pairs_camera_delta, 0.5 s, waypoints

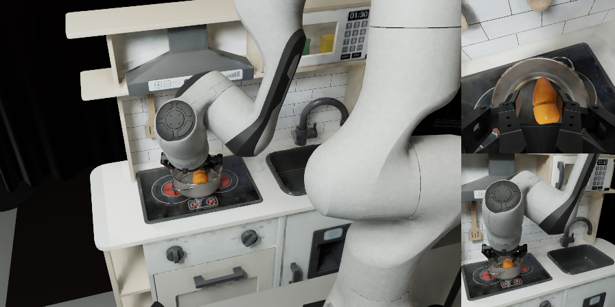R -82 34 1090, 3 27 96, 100 3 -4, 44. Camera 738, -1 -80 -60

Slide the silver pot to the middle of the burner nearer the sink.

position x=+19 y=-10 z=-36 rotation rx=+6.8 ry=+5.3 rz=+2.7 grip=-14
